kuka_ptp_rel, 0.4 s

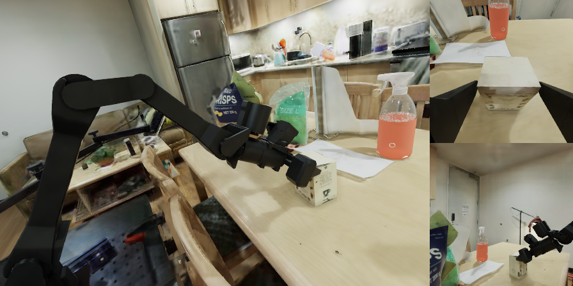R joints -2 127 74 19 8 5, 573 -43 109, 82 -17 -55, -20 -98 1, 86. Camera 211 -376 408, 36 85 -38, 85 -46 -23

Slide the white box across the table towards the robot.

PTP_REL {A1 -0.12, A2 1.44, A3 1.65, A4 -0.17, A5 -0.10, A6 -0.07}
